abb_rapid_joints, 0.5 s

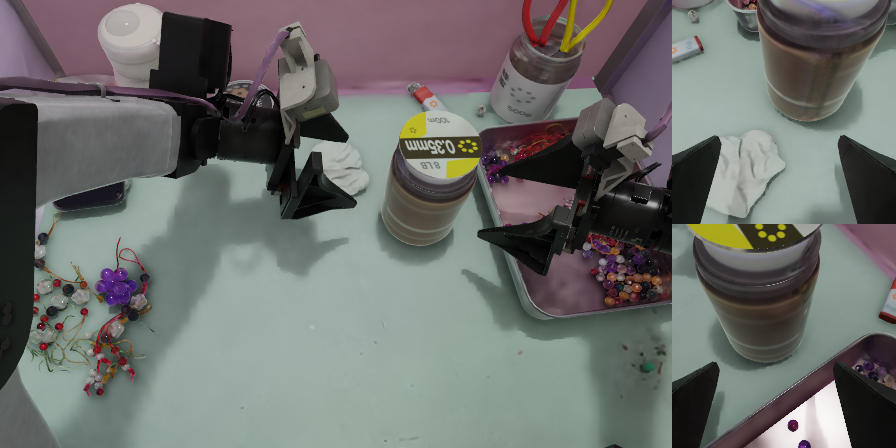R joints -26 97 46 -29 -76 -80, 315 -193 82, 46 86 -24, 88 -47 2, 87. L joints -13 111 62 1 67 45, 366 -21 77, 5 -96 -29, -100 -5 0, 87. Camera 46 13 562, 45 -4 -89, -4 -100 3
T_ROB_R: MoveAbsJ [-25.6,96.8,46.0,-28.6,-75.7,-80.2], vmax, fine, tool0;
T_ROB_R: g_MoveTo 86.5;
T_ROB_L: MoveAbsJ [-13.3,110.8,61.6,1.2,67.0,45.4], vmax, fine, tool0;
T_ROB_L: g_MoveTo 86.6;

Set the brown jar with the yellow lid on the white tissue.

T_ROB_R: MoveAbsJ [-23.6,95.3,43.5,-24.7,-75.1,-75.3], vmax, fine, tool0;
T_ROB_R: g_MoveTo 87.0;
T_ROB_L: MoveAbsJ [-16.9,111.3,59.9,4.9,69.7,43.3], vmax, fine, tool0;
T_ROB_L: g_MoveTo 86.9;
